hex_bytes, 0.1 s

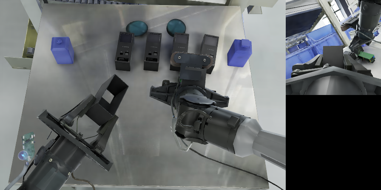R 114 625 297, 10 79 61, -99 1 15, 58. L -72 531 205, 55 0 83, 71 53 -47, 40. Camera 712, 2 91 41, 100 -2 0

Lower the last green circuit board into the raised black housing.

8197FF87F800800800517800800800800800800FFF
